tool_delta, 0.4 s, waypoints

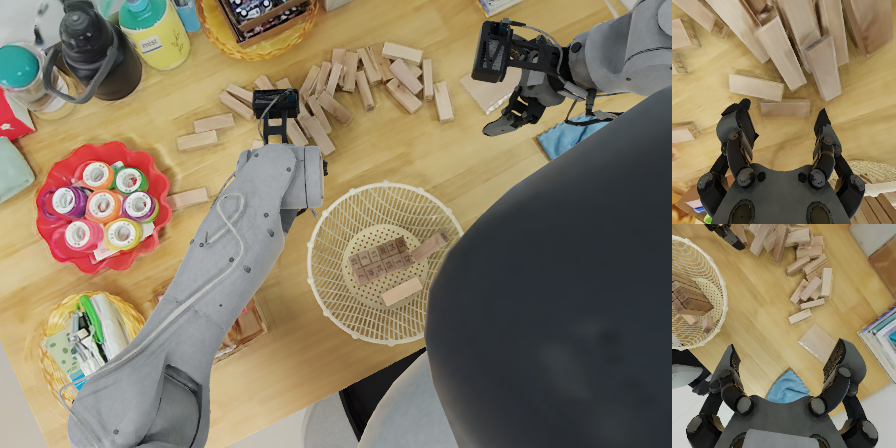R 219 774 338, -55 82 12, 21 0 98, 119. L -69 925 273, -2 94 34, 100 0 5, 81. Camera 946, 0 98 19, 100 0 0

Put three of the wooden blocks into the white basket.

R500500500500500500501 L498500504500500500463
